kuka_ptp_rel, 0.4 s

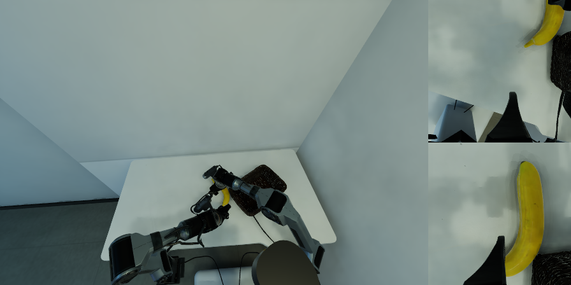R joints 49 130 -108 -13 64 15, 357 39 81, 23 -3 -97, 60 -78 17, 78. L joints -65 80 -49 17 48 -108, 171 63 153, 32 -19 -93, 51 -79 34, 56. Camera -57 68 962, 65 0 -76, -5 -100 -3

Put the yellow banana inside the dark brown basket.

R: PTP_REL {A1 -0.07, A2 0.07, A3 -0.12, A4 0.02, A5 0.06, A6 -0.07}
R: GRIP(76.3)
L: PTP_REL {A1 0.15, A2 0.04, A3 -0.01, A4 -0.13, A5 0.03, A6 0.26}
L: GRIP(55.6)
